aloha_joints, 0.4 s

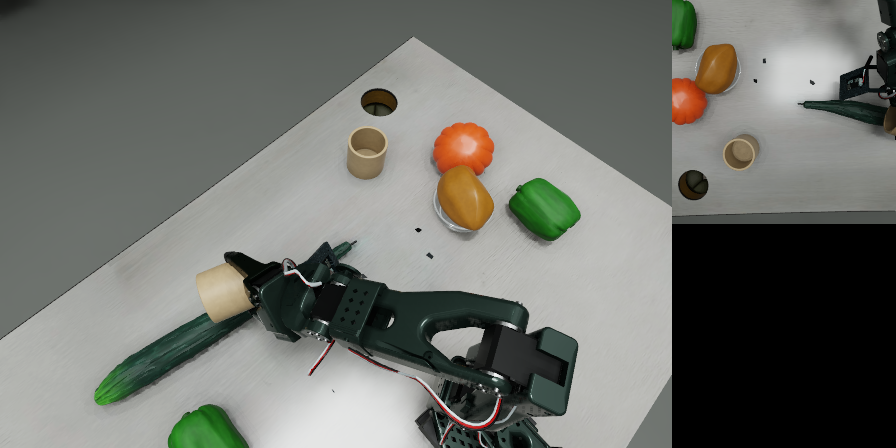R joints -26 -5 36 20 -26, 243 115 87, 57 28 -77, -82 14 -56, 58. Camera 74 139 553, 34 -30 -89, -64 -77 2
[-0.453, -0.094, 0.622, 0.350, -0.453, 0.51]

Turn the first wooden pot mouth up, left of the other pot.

[-0.411, 0.009, 0.529, 0.284, -0.138, 0.47]
